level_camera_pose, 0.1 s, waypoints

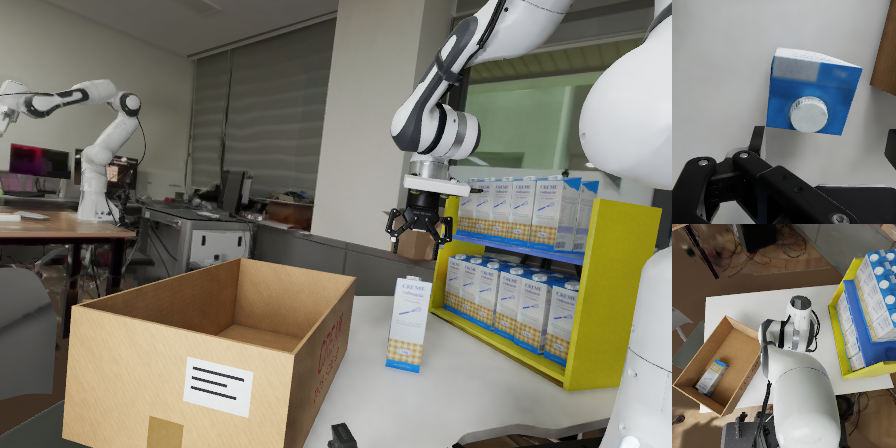R 199 112 820, -2 100 -7, -100 -1 8, 87. Camera 359, 1 7 100, 99 -12 0
R550528455498600493400499508087

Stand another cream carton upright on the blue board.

R551533452499600494402500520088
